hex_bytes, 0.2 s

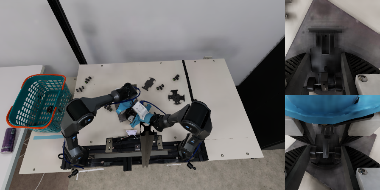R -75 880 400, -66 54 53, 63 0 78, 50. L -107 897 427, -17 98 12, 63 2 78, 49. Camera 1061, -1 86 50, 100 1 0

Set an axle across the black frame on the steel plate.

7E37FC81680080080093C8008008008008008009F5
